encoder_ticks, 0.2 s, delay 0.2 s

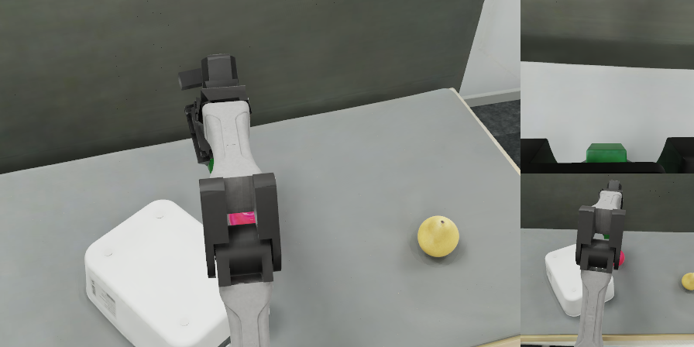R joints -29 130 120 -43 -7 -9, 491 -256 99, 58 -18 -80, -30 -95 0, 35. Camera -241 175 961, 56 -40 -73, -59 -81 0
1720,3532,3414,1560,1969,1941,35

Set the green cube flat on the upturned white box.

1775,3199,3126,1529,1969,1941,29
